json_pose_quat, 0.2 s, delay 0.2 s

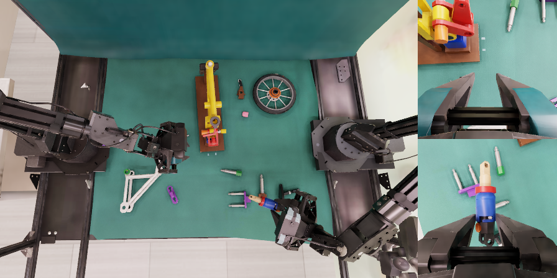R -206 -185 135, 36 41 -84, 91 -34 23, 27. L -34 85 107, -1 -63 -77, -100 -1 1, 30. Camera -150 25 793, 22 -2 -97, 0 -100 2
{"right": {"position": [-0.206, -0.185, 0.135], "rotation": [0.058, -0.769, -0.573, -0.277], "gripper": 0.027}, "left": {"position": [-0.034, 0.085, 0.107], "rotation": [0.241, 0.671, -0.662, 0.234], "gripper": 0.030}}

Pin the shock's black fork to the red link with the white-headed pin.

{"right": {"gripper": 0.000}, "left": {"position": [0.000, 0.115, 0.076], "rotation": [0.181, 0.735, -0.621, 0.203], "gripper": 0.029}}
